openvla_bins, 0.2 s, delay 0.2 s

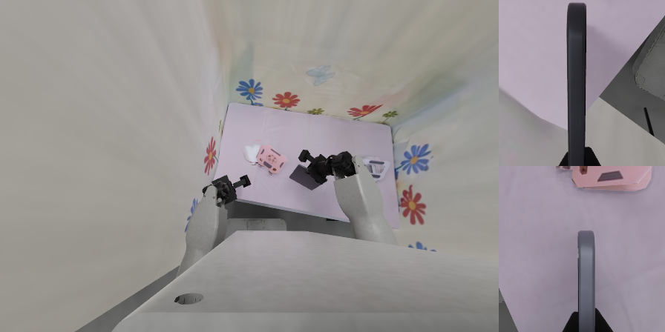R 258 25 772, -29 14 95, 52 -80 28, 6. L -91 100 762, 6 7 100, 41 91 -9, 6. Base. Head 0 72. Camera 970, 1 -30 -95

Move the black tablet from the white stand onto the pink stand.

106 127 128 127 128 134 0 128 128 128 128 128 128 0 128 128 128 128 128
